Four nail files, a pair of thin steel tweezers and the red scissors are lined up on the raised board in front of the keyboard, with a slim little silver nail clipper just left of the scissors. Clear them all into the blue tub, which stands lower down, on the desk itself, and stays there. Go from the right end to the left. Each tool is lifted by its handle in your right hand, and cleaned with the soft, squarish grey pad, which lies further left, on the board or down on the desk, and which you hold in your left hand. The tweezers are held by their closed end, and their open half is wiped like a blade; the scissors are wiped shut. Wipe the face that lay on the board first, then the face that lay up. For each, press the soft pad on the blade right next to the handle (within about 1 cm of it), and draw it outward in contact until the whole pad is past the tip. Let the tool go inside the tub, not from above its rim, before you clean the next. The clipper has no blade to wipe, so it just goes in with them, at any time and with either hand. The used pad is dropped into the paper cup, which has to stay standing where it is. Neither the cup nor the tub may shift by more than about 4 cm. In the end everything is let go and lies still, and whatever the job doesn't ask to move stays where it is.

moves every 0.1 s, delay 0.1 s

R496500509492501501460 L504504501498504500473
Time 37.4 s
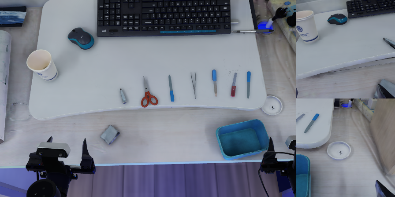C565 R577705315501537593600494501087 L433697314503524597600507495088

R492500518485502502460 L508509502495508501473
R490494525484503502460 L512511502494511501484
R491492527485504503474 L514509503495512501500
R491495525483505503487 L514507503496512501500
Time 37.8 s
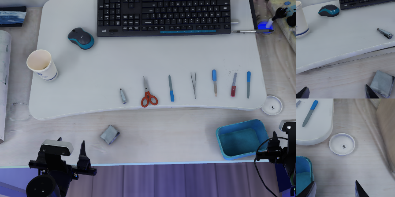C565 R574706321502556583600495501038 L435702314511532594599507487062

R491497524482504503500 L513506503496512501500
R491500522481504502500 L513505503496513501500
R490502520480504502500 L513504504496513501500
R490502519479504503500 L514504504497513501500
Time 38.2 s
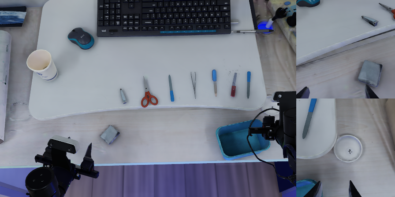C565 R571705330504574567600498497030 L439707315523541588596505472061

R491502519479504503500 L514504504497512501500
R490502518479503503500 L513504504497512501500
R489502517479503503500 L513504504497512501500
R489502516478503503500 L513505504497513501500
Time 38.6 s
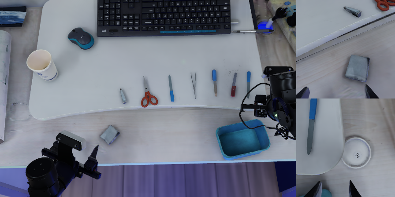C565 R567705340504589546600498493030 L443711315535548581591503459061

R489502516478504503500 L513505504496513501500
R489502513479503503500 L512504503497512501500
R491501509481503502500 L511503503498510501500
R493501506484502502500 L509503502498508501500
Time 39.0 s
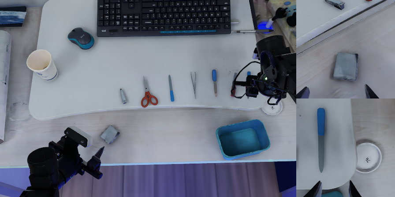C565 R563705348503597523599499490030 L447714316545554571585500447061

R496500500490502501500 L506500502500505501500
R496500499492501501500 L506499502500505500500
R496499501492501502500 L506500502500505500500
R495500503492501502500 L506500502500506500500
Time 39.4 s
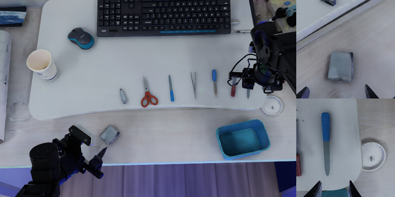C565 R561705351503599511599499489030 L448716316548557567581499442061

R496500501492501501500 L505500501500505500500
R497499501492502501500 L505499501500505500500
R496499501492502501500 L505500501499505500500
R497499499493501501500 L505500501499504499500
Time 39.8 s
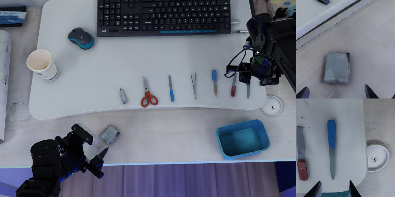C565 R560705354502600503599498488030 L450717317551558564579499438061

R498499497495501501500 L504500500
R499499495497501501500 L503498500
R500499496 L502497500
R500499496 L502497500
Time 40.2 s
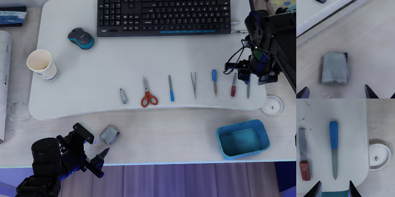C565 R559705354502600500599498487030 L450717317552559562578498437061

R500499496 L502497500
R500499497 L501498500
hold
hold
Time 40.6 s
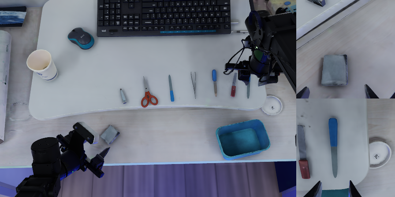C565 R559705353501600498599499487030 L450717317553558562577498436061

hold
hold
R500505508 L502507504
R501511516 L503513509
R502516521 L503515512
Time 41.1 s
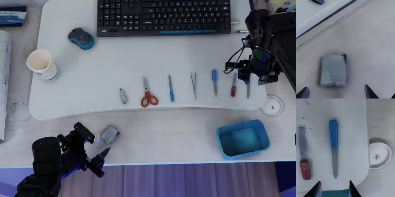C565 R559705355501600498599499486030 L451718318554559561576497436061

R502516521 L502514512
R501510514 L501509509
R500509511 L501507506
R500508511 L502507505
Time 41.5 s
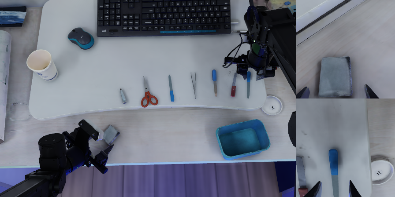C565 R560710361501600498599499485030 L452723321554558561576497435061

R501509511 L502508504
R501508509 L501507504
R500505506 L500505503
R500506503 L500505502
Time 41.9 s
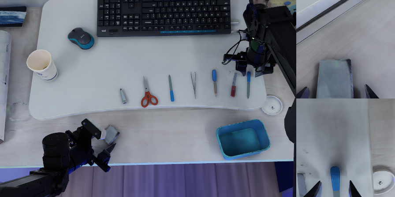C565 R560713365501600498599499485030 L453725323554558561576498435061

R500508501 L500505502
R500508501 L500505502
R500508501 L500503501500499501460
R500508501 L499502500500499501460
